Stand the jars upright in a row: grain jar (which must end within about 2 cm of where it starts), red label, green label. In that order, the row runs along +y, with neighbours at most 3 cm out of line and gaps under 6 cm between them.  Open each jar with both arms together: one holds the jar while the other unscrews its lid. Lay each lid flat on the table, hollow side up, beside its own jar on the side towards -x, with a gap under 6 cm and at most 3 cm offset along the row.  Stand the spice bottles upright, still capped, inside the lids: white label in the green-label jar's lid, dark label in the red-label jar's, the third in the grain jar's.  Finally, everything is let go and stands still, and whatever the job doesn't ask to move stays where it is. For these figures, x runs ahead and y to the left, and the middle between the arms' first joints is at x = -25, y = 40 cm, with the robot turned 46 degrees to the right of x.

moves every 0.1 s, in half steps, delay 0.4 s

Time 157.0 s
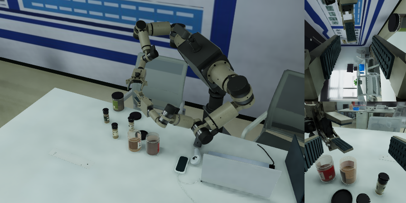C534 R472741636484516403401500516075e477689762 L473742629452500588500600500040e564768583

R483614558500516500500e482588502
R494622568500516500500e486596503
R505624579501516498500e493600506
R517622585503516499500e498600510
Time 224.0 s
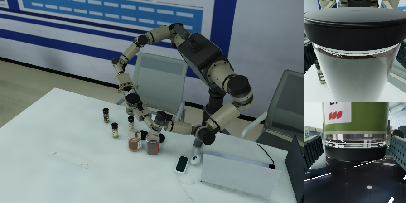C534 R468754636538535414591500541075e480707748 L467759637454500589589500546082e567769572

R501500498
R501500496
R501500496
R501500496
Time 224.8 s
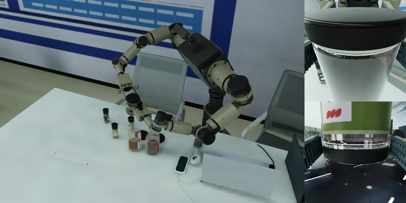C534 R468755634538535415591500541076e481708747 L467759637454500589589500546082e567769572

R500500500502500501460
R500500500502500501460
R500500500500500500460
R500500500500500500460
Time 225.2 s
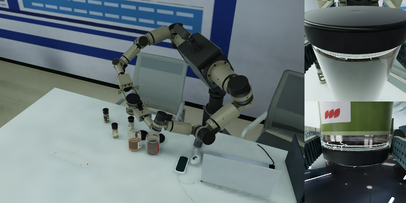C534 R469755634538535414591500541077e481708747 L467760637454500589589500546082e567769572

R500500500500500500460
hold
hold
hold
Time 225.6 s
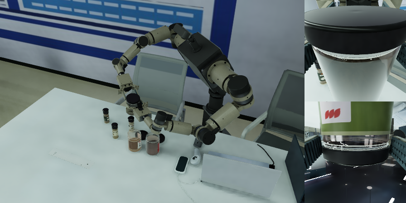C534 R469755634538536415591500541076e481708746 L467760637454500589589500546082e567769572

hold
R501496498
R501492498
R501494498
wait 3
R501488498494500498490
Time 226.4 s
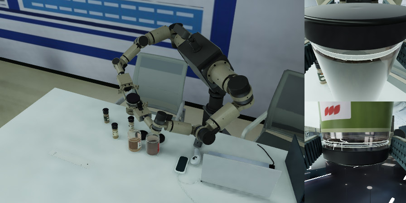C534 R469754634538536415591500540076e481707746 L467760637454500589589500546082e567769572

R501476496489500496490
R502474494489500496490
R501478496491500495490
R501478496484500492490
R502474494474500488490
R501486496484500492490
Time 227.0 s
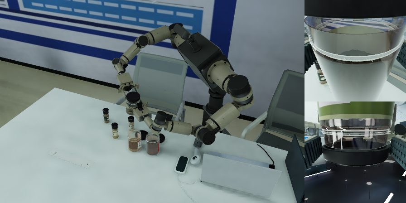C534 R469749633539529413591500541076e481708747 L467760637454500589589500546082e567769572

hold
hold
hold
hold
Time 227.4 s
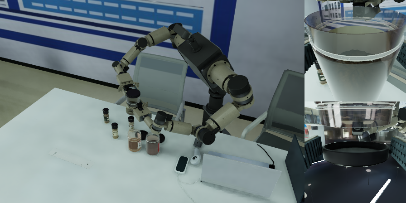C534 R470745632540516410591500541076e480712747 L467760637454500589589500546082e567769572

L511504493
L520508486
L521510484
L521508484
L516506487
L515508488
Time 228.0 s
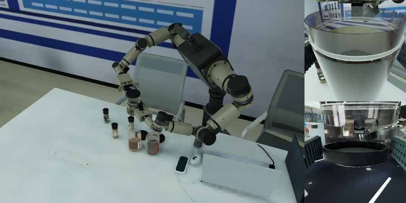C534 R470745632540515410591499541076e480713747 L469760636454500589589500546082e568770571

L518510485
L521510484
L521510484
L518508487
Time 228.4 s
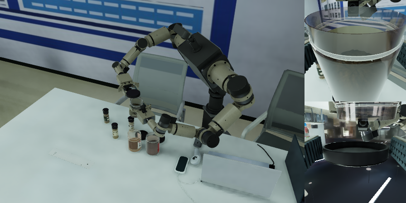C534 R470745632540515410591499541076e480713747 L473762633454500589589500546082e572772569

L515508488
L518510485500498500490
L521510484
L523510485499498497490
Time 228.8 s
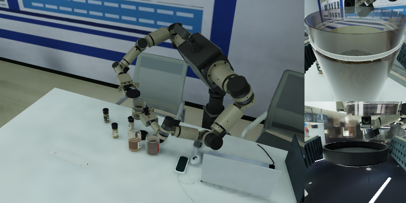C534 R470745632540515410591499541076e480713747 L477764630454500589589500546082e576775567

L518508487
L518508487
L520508486
L520510486500498500490
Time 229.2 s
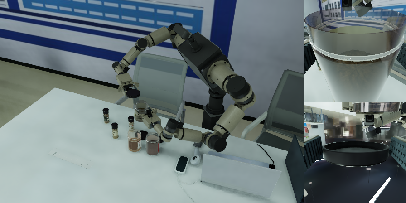C534 R470745632540515410591499541076e480713747 L481765627453501588588500547082e581777566

L520510486
L518508487
L518508487498498499490
L520510486
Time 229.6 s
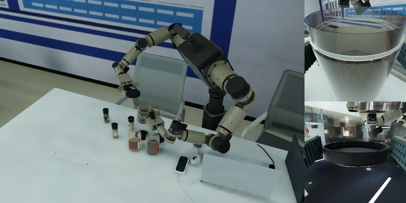C534 R470745632540515410591499541076e480713747 L486767624453501588588500547082e585779564

L521510484499498497490
L520510486
L517508489498498499490
L518508487498496499490
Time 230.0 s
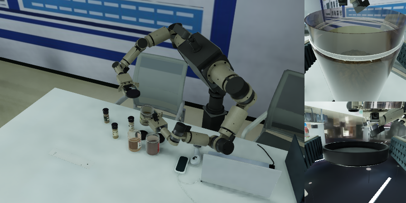C534 R470745632540515410591499541076e480713747 L490769621452502587587500548082e590780563

L520510486
L522510487498498499490
L523510485498496499490
L518508487
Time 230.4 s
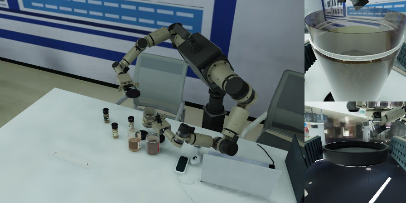C534 R470745632540515410591499541076e480713747 L494771618450503587587500550082e595782561

L518508487499498497490
L520510486499496497490
L520510486
L520510486498496499490
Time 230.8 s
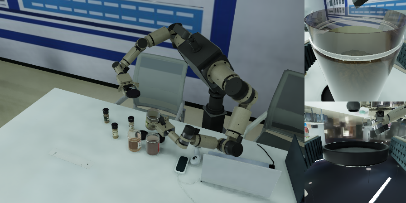C534 R470745632540515410591499541076e480713747 L499773615448504585586500552082e601783560

L517508489
L519510488499496497490
L521510484497496497490
L521510484497496497490
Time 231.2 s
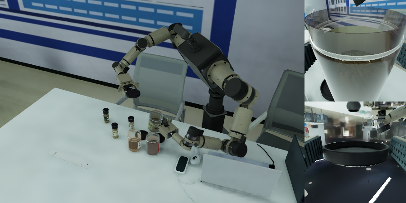C534 R470745632540515410591499541075e480713747 L503774612446506584584500554082e606784559

L520510486496494499490
L517510489
L518510487499496497490
L519510484497494497490
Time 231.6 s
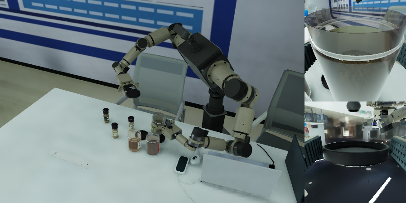C534 R470745632540515410591499541075e480713747 L507776609444508582583499556082e612784558

L519512484497494497490
L519510484497494497490
L516508487
L516510487498494499490
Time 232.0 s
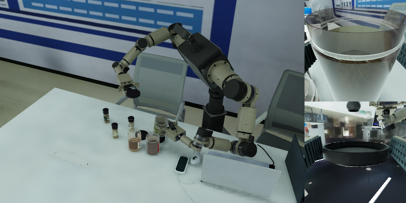C534 R470745632540515410591499541075e480713747 L511778607441510580580500559082e619784557

L515512482496492499490
L518514481497494497490
L518512481497494497490
L513510483497494497490
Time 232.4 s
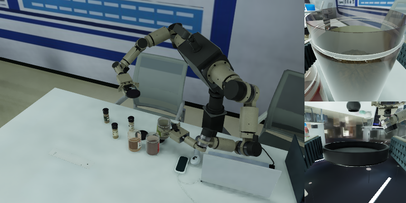C534 R470745632540515410591499541075e480713747 L515780603438513577578500563082e625783556

L511510483499496497490
L510512480498496499490
L508514478496494499490
L509514476497494497490e523488489
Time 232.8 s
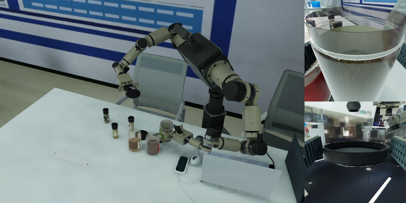C534 R470745632540515410591499541075e480713747 L518783599434516574575500566082e631782556

L509510482
L506510483498496499490
L504512478
L505514476499498497490
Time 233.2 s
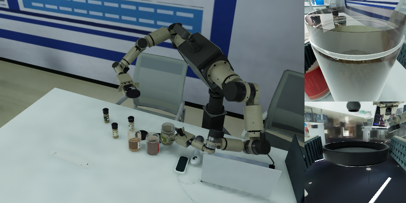C534 R470745632540515410591499541075e480713747 L520785594431518570572500570082e636781555

L503512475497496497490
L501510479
L501510479
L500510477
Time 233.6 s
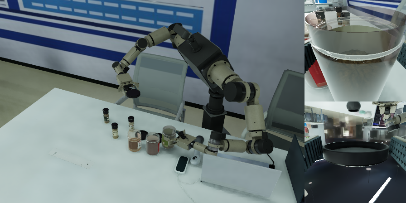C534 R470745632540515410591499541075e480713747 L521788590430519569570500571082e638779554

L501512475
L501512475
L499510480
L499516491
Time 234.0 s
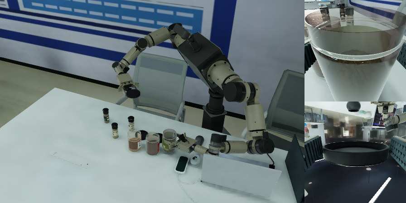C534 R470745632540515410591499541075e480713747 L522790586430521568569500572082e638779553

L501524498
L500516500
L500506500
L500506500
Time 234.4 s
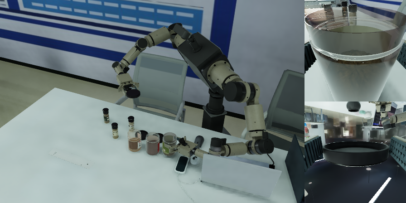C534 R470745632540515410591499541075e480713747 L522793581429521568569501572082e637778552

L500504500
hold
L500500500500498500505
hold
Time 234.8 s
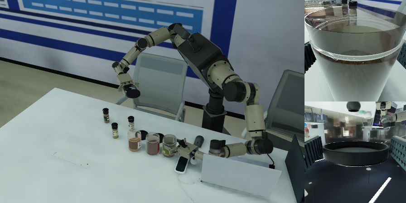C534 R470745632540515410591499541075e480713747 L522796581429521568569501572082e637779553

hold
hold
hold
L503506497497500497500
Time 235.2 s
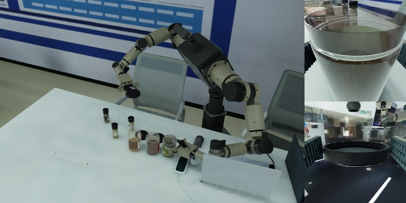C534 R470745632540515410591499541075e480713747 L522796581429521567569501573082e637779553

L507514494494500493500
L507516494492500493500
L507518492490500492500
L509518493493500491500
L509520493493500491500
L507520492492500493500
